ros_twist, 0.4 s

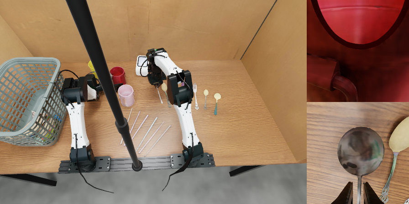R 438 -101 87, -1 0 -100, 24 -97 0, 11. L 541 156 31, 57 -81 -15, -82 -58 2, 89. Camera -181 -49 852, 55 -3 -84, -4 -100 1

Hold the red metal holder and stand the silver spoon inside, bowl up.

right_twist: {linear: {x: 0.034, y: 0.076, z: 0.059}, angular: {x: 0.19, y: -0.30, z: 0.15}}
right_gripper: {position: 0.005}
left_twist: {linear: {x: 0.000, y: 0.000, z: 0.000}, angular: {x: 0.00, y: 0.00, z: 0.00}}
left_gripper: {position: 0.084}
